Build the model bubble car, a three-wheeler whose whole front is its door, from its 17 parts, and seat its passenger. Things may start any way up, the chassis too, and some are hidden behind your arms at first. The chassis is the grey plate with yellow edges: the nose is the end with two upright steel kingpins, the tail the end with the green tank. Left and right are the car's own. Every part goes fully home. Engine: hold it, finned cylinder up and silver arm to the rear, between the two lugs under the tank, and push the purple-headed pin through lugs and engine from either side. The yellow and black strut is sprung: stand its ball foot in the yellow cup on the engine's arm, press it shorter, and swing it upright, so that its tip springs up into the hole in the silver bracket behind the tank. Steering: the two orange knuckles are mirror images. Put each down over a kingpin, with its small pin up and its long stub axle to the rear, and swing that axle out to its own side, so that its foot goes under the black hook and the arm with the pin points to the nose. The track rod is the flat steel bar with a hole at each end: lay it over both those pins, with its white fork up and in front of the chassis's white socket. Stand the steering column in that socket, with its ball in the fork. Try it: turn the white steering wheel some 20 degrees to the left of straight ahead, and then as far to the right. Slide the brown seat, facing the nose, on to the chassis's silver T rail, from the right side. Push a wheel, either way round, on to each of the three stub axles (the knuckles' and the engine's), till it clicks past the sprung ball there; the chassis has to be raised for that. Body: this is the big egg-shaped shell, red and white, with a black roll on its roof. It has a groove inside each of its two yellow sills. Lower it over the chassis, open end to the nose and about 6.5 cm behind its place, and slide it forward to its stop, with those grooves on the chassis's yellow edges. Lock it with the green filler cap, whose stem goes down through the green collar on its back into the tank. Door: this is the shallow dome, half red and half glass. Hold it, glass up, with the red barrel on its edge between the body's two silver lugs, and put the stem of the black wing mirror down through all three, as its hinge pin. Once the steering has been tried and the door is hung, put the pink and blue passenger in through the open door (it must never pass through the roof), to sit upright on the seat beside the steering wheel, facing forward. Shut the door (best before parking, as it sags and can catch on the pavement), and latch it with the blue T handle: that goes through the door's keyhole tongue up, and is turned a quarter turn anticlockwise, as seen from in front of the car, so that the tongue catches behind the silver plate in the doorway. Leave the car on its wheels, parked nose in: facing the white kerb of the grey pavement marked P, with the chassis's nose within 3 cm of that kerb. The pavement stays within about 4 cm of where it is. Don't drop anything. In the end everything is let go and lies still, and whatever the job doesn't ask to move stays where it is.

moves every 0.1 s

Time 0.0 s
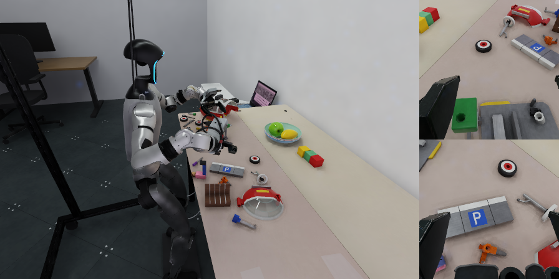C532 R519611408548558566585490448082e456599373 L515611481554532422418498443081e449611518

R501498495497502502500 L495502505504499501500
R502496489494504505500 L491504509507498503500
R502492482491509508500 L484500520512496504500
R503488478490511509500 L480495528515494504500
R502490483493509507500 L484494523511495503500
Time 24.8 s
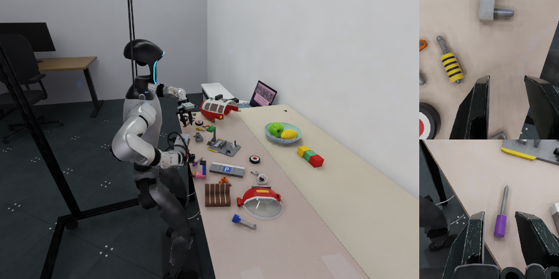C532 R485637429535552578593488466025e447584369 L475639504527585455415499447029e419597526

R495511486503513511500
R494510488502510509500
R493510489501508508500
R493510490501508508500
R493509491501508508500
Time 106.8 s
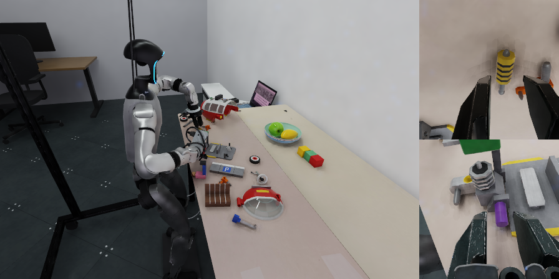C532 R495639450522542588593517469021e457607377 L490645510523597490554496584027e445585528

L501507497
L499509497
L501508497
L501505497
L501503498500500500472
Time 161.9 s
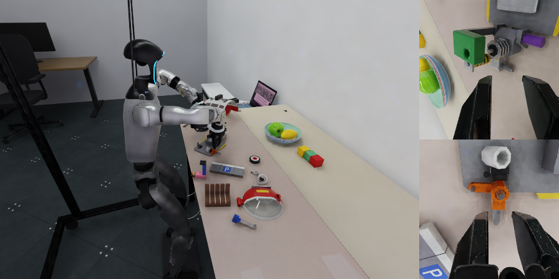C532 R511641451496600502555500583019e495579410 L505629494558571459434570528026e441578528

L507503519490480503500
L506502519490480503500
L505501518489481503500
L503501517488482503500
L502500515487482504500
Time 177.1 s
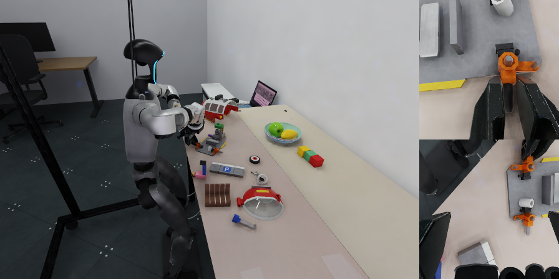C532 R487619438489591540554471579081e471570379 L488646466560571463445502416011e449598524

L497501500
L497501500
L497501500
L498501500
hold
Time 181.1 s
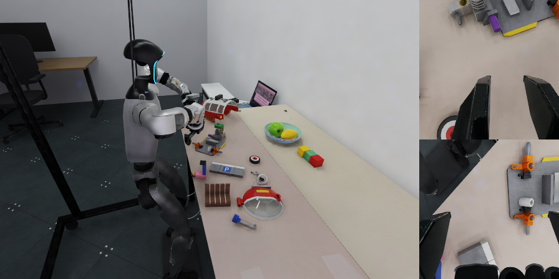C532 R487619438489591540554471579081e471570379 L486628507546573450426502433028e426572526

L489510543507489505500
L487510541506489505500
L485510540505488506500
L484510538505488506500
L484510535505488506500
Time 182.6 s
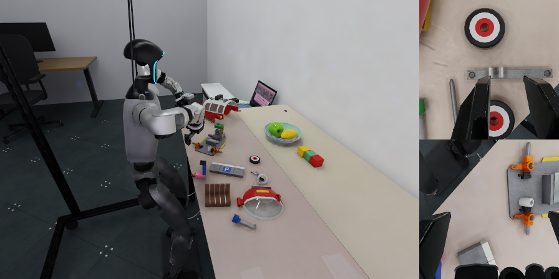C532 R487619438489591540553471579081e471570379 L473636531543586472446499416028e423570525

L495501512502495501500
L496501510501496501500
L498500509501497500500
L499499508
L499499506
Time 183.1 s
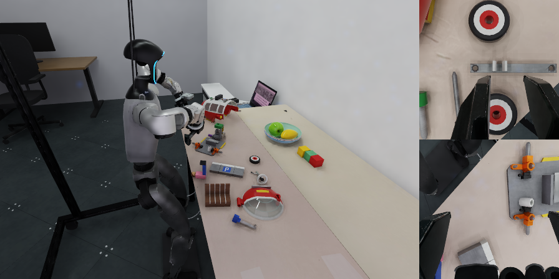C532 R487619438489591540553471579081e471570379 L472637533543586473448499415028e423570525

L499499506
L499499505
L499500504
L499500502
hold
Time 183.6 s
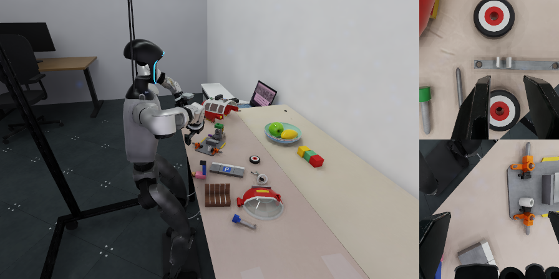C532 R487619438489591540553471579081e471570379 L472637534543586474449500414028e423570525

hold
hold
L504507498
L507514497
L506513497
L504511499
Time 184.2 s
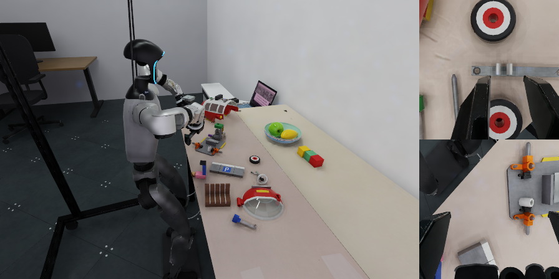C532 R487619438489591540553471579081e471570379 L473640533543586474449499414028e425572526

L504510499501499501500
L505511498
L503510499
L503507499
L502507499
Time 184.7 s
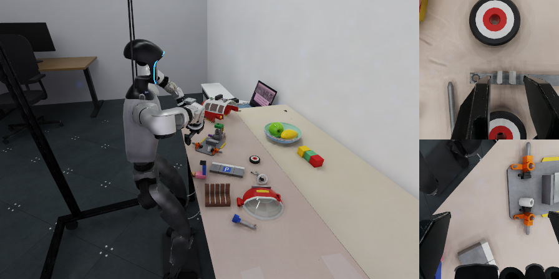C532 R487619438489591540553471579081e471570379 L475644532543586474450499413028e427574527

L503507499
L503508499
L502506500
L500503500501501501472
L500501500501501500472
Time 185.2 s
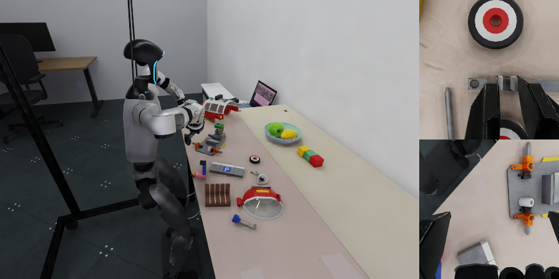C532 R487619438489591540553471579081e471570379 L476646531543587474450499413015e428576528

L500501500501501500485
L500501500501501500485
L500501500501501500485
hold
hold
hold
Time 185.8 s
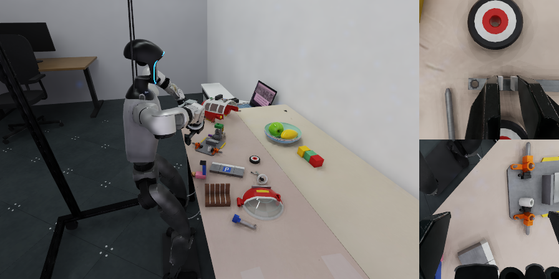C532 R487619438489591540553471579081e471570379 L476646531543587475449500414015e427575527

hold
R505492504503500497500 L500490500
R510483508506499495500 L499479500
R516467514511497492500 L511464487498507498490
R519457517514496490500 L523456475496514495490
R518451516515495489500 L526456468496519495490
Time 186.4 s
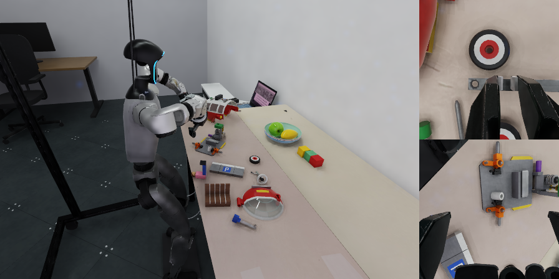C532 R492609443496586550548457577081e471568380 L480635527543585469442500419015e426572526

R515449514515494489500 L521459468497520496490
R511448511515494489500 L517464467499521498490
R509447509516494489500 L516467466499522498490
R505465505511496493500 L513473467500522500490
R502482503506498496500 L512475469501521500490
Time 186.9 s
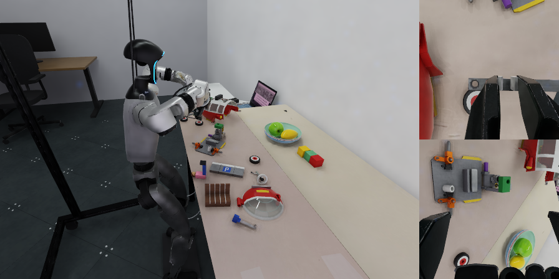C532 R497591446504575566535438570081e470567380 L487621513532584455419499441015e430573527

R500494501 L512480469502521500490
R500496501 L512483469502521499490
R500496501 L513487467502521498490
R500496501 L513488468502521497490
R500497501 L514491465502521497490
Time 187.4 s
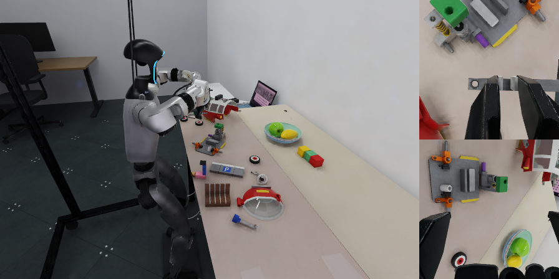C532 R497590447504575566534437569081e470567380 L493617499516585450405501470015e441577527

L516493465502520496490
L516496464501520495490
L516498464500519495490
L511498475500513496490
L510499475500513496490
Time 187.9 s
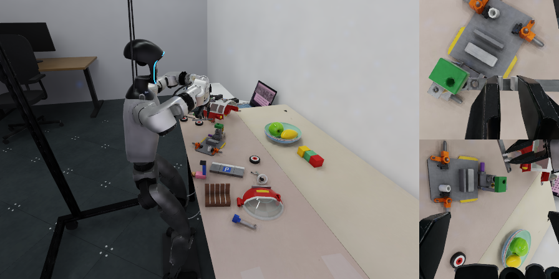C532 R497590447504574567534436569081e470567380 L499618484506585447400504496015e455580524

L510501470500515496490
L510501470499515496490
L509504472499513497490
L508507469499514498490
L507508466499515498490
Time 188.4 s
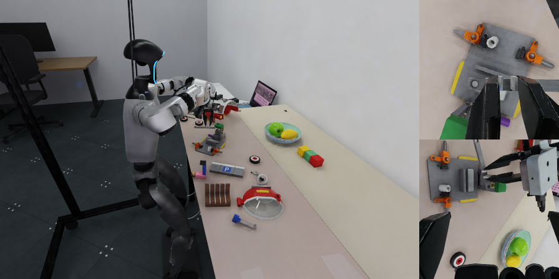C532 R497590447504574567534436569081e470567380 L502623470495584446402505517015e465584517

L506511470500513498490
L503514470501513499490
L502515471501513500490
L502509481501509500490
L501507486501507500490
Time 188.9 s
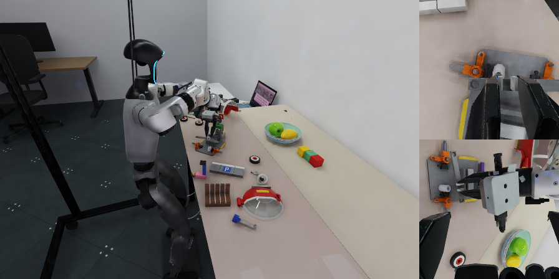C532 R497590447504574567534436569081e470567380 L503631459486585449405504532015e472589508

L499508488501506501490
L498508486501507501490
L498506489501506501490
L499504491500505500490
L499502492500505500490
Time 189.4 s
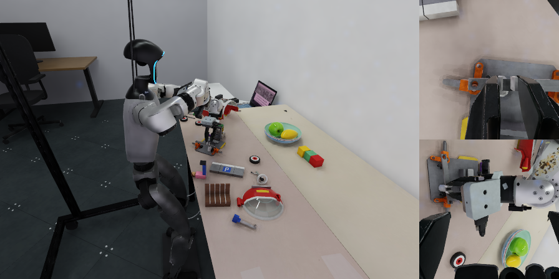C532 R497590447504574567534436569081e470567380 L502636455481586452408501538015e475591504

L499501492500504500490
L499500492500504500490
L498500492500504500490
L499500492500504500490
L499498494499504500490
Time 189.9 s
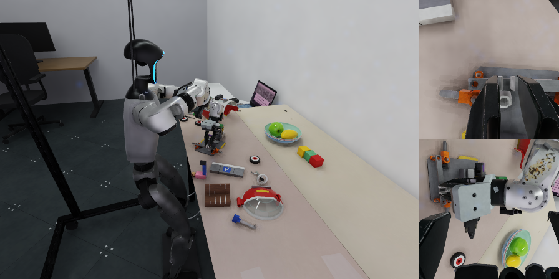C532 R497590447504574567534436569081e470567380 L501639453478586454409499541015e476592501

L500496496499503500490
L500495497
L499494497
L499494496
L499494496
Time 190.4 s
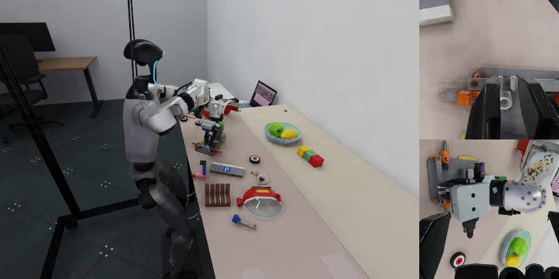C532 R497590447504574567534436569081e470567380 L501639453477586454409498542015e476592501

L500494497
L501495497
L501497498
L501498499
hold
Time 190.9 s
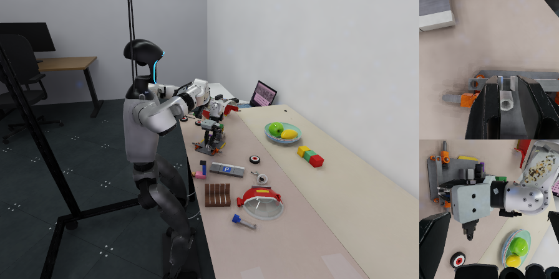C532 R497590447504574567534436569081e470567380 L501638452477586454410499544015e476592500

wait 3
L498503500501500499490
L497506500501501499490
L497507500
L498507502
L498505501
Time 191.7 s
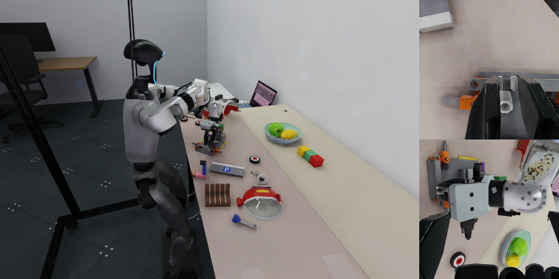C532 R497590447504574567534436569081e470567380 L501639452477586454410500544015e476592501

L498504501
L498503501
L498504501
L499503501
L500502501
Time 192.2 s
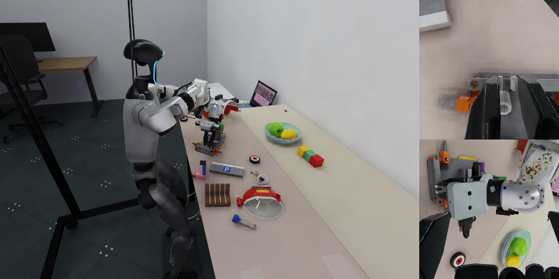C532 R497590447504574567534436569081e470567380 L500639452477586455411500545015e476593501

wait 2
L500501500
L500503500501500500490
L500505500
L500506500
L500507500
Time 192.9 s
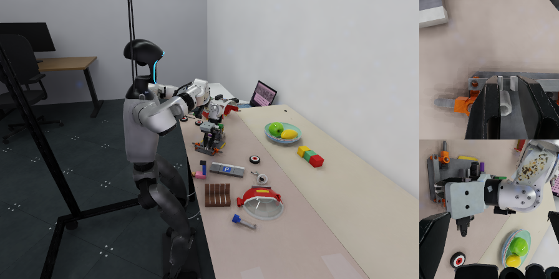C532 R497590447504574567534436569081e470567380 L500641452477587455410499544015e476593500

L500507499
L500507500
L501506500
L501504500
L501502500
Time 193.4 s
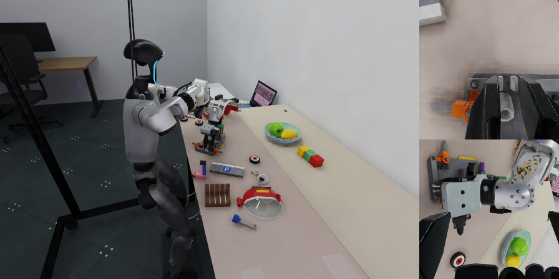C532 R497590447504574567534436569081e470567380 L500643452477586455411499545015e476594500

hold
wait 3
L499501500500500500514
L499501500500500500508
L500501501500500500505
hold
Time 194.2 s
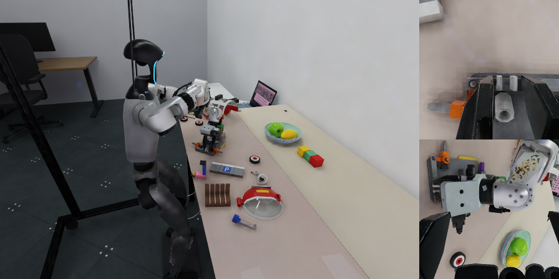C532 R497590447504574567534436569081e470567380 L500644452477587456410499545023e476595500

hold
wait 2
L502493503
L503487506
L504482507
L503481506
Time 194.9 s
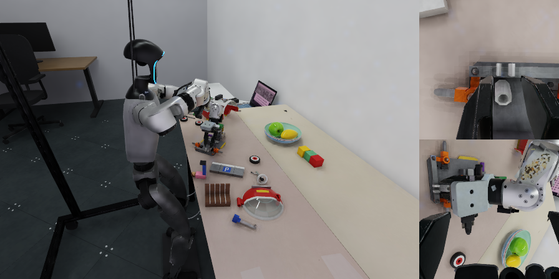C532 R497590447504574567534436569081e470567380 L502640455478587456410500544023e476593501

L502487503
L500493500
L500497498
L500497498
L500497498
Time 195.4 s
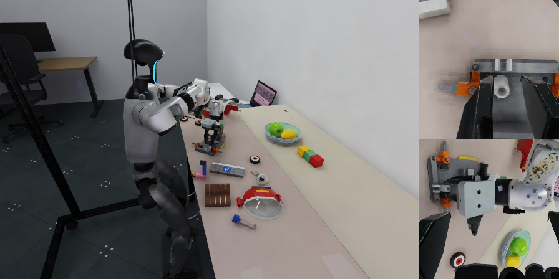C532 R497590447504574567534436569081e470567380 L502638456477587456411500545023e476591502

L500497498
L500498499
hold
hold
hold
R507504495498504500460
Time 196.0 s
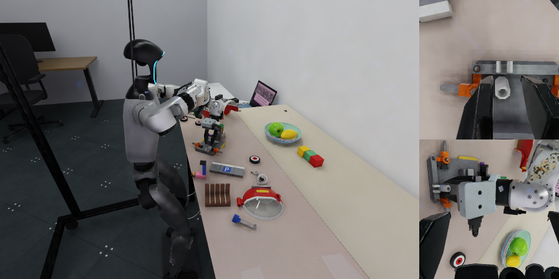C532 R497589447504574567534436569074e470567380 L502638455477587455411500545023e476591502

R514507491496508499460
R526513484493514498460
R534517479491518497473
R528514482493514498486
R527514480493514497500
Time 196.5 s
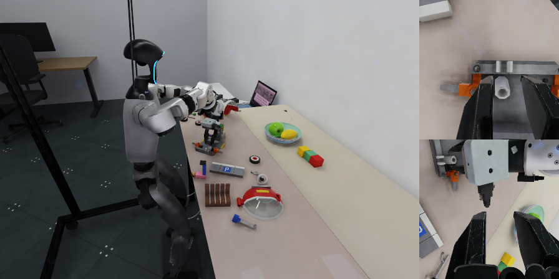C532 R506594441517579559543440568022e470567380 L502638455477587455411500545023e476591502

R530515478492515497500
R526513480492514497500
R527513479492514497500
R529514476491515497500
R526513478492513497500
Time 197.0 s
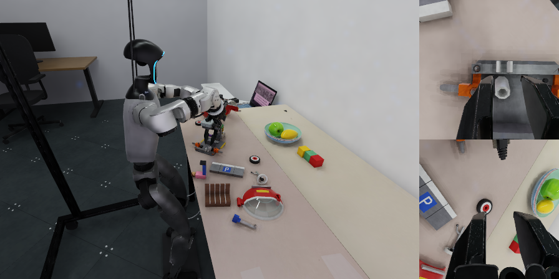C532 R517599433530584545554446565022e471568380 L502638455477587455411500545023e476591502

R527512478491513496500
R530514476490514495500
R526512478492513496500
R529513478492514496500
R532514479491514495500
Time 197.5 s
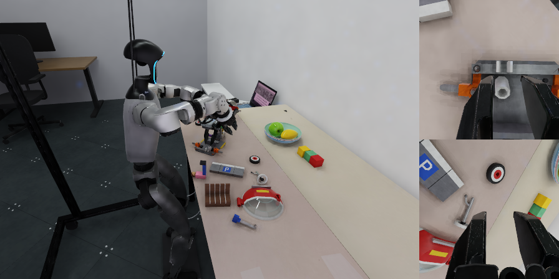C532 R528605425541587528562451561022e474569382 L502638455477587455411500545023e476591502

R530514481491513495500
R531517484493514496500
R532521490495514497500
R534524492495515497500
R531526488496517497500e519518515
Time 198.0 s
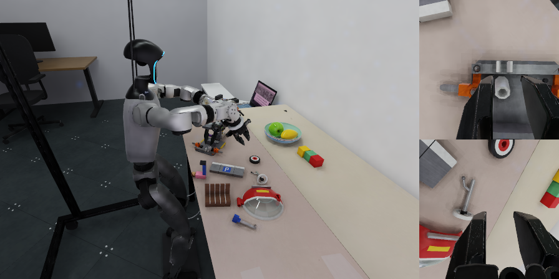C532 R541616422546588512572455553022e483572388 L502638455477587455411500545023e476591502

R527530488498518497500e517521514
R523523490499516497500
R521517486499517495500
R516520481497516496500
R512522479497515496500
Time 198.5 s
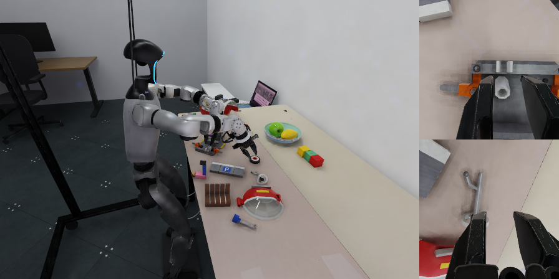C532 R548630417548588500582455536022e488580393 L502638455477587455411500545023e476591502

R509511485497510497500
R506507486497508497500
R505507487496507497500
R504509487496507497500
R504507488496506498500
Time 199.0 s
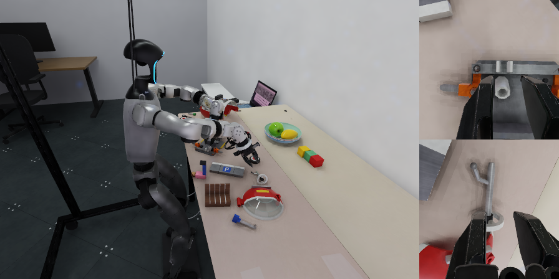C532 R549636413549587491585455529022e489583395 L502638455477587455411500545023e476591502

R503504488497505498500
R503503490497504498500
R503503491497504498500
R503503491497504497500
R503503491497504497500
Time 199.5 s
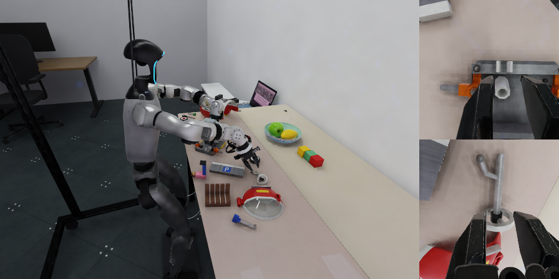C532 R549639410548586487586456525022e490585395 L502638455477587455411500545023e476591502

R503501493497503498500
R503498495498502498500
R503497495
R502496496
R502496496
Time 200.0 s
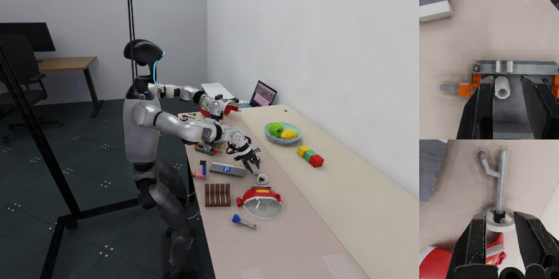C532 R550640409549586485586455523022e490586396 L502638455477587455411500545023e476591502

R502497497
R502497498
R501498499
hold
hold
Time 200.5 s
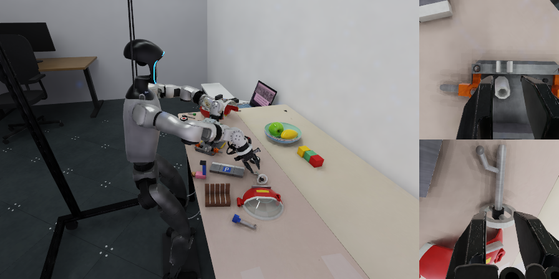C532 R550639409550585484586455524022e490586396 L502638455477587455411500545023e476591502

hold
hold
R505505499
R508511498
R507511497
R505511497
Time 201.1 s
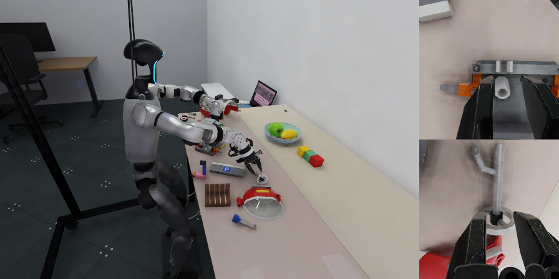C532 R552641408550585483586454523022e491588398 L502638455477587455411500545023e476591502

R505510498
R505511498
R505510498
R503507499
R502507498
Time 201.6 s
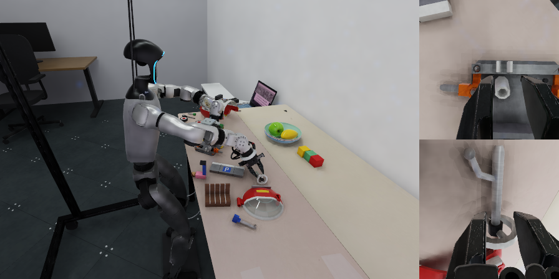C532 R555644407551585483585453523022e491590400 L502638455477587455411500545023e476591502

R502508498
R503510499
R502507499
R500504499500499500477
R499502500500499500477
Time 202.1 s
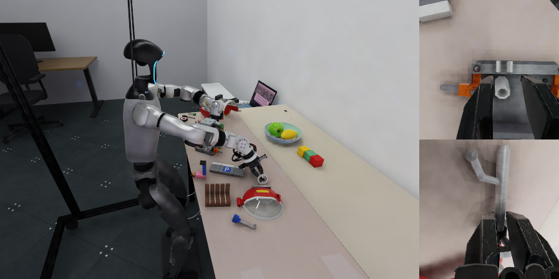C532 R556646407551584483585453523008e492592402 L502638455477587455411500545023e476591502

R499503501500499501490
R499503500500500501494
R498503500500500501494
R498503501500499501494
R498503501
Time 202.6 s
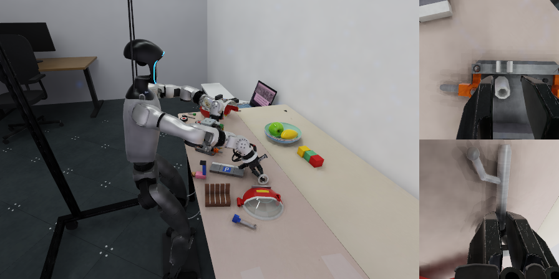C532 R556646407551584483585453523007e492592402 L502638455477587455411500545023e476591502

R498502500
R498502501
R498502501
R499502500
R499502500
R499502500
R499502501
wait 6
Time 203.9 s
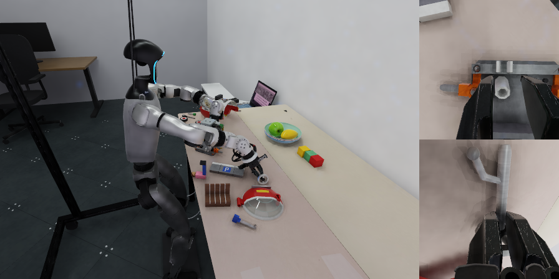C532 R556646407552584483585453524007e492591401 L502638455477587455411500545023e475591502

R499490501 L505494504498501497532
R499479501 L509488508496503494532
R492477499503493504494 L512482509491505489519
R488478494505488506493 L513480507488505486500
R480481495506484508494 L513479505487506484500
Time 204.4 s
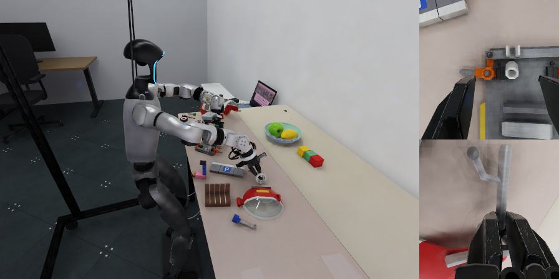C532 R551641403545589488586460530007e489586395 L506632459487584448413516547054e474590506

R476482505507481508494 L512480502488507484500
R475481510506479507493 L512480501490508483500
R475481515505477506493 L512480501491508482500
R477482519503477504493 L512480500494508481500
R479482518501477501493 L512479499495508481500
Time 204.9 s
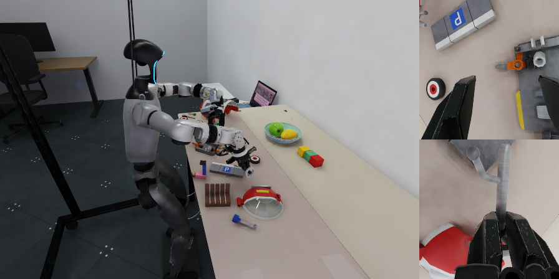C532 R539636406534594506578468554007e483580387 L511623460501578438427543553054e472588509

R482484519499477499493 L513479498497508481500
R484484518497477498493 L515478497498508480500
R487486517496478496493 L517478495498507480500
R488486516495478495493 L518478493498507480500
R490488515494479494493 L512486495498504487500
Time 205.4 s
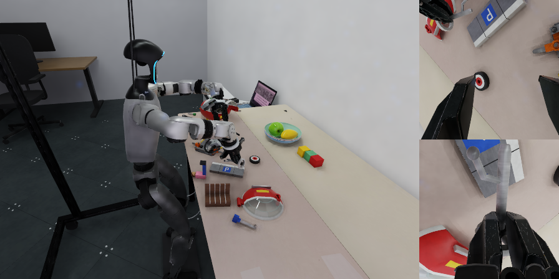C532 R531632413531594511555472579007e480576384 L518614458516574434449563558054e473586508

R492488516494479494493 L506493498499502494500
R493489514493479493493 L502498500
R494489513493479492493
R495489512493480492493
R495489513492480491493
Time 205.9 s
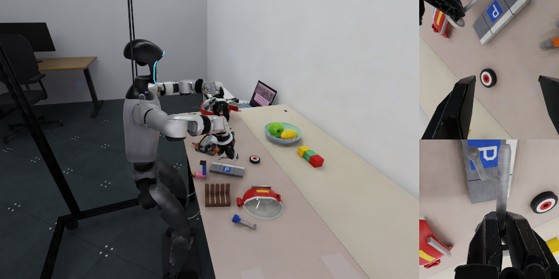C532 R526630417534593510525480595007e479575384 L519613458518573434451565558054e473585507

R496489513492480491493
R497490512492480491493e499502499
R498491511492481490493e500503499
R499490512492481489493
R500488512491481489493
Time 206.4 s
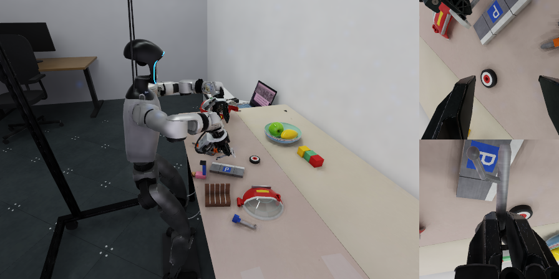C532 R523629421540591508495493600007e479575384 L519613457518573434452565558054e473585507

R501490510490481489493
R502491511490481489493
R502492510490482488493
R502492511491482488493
R503491510490483487493
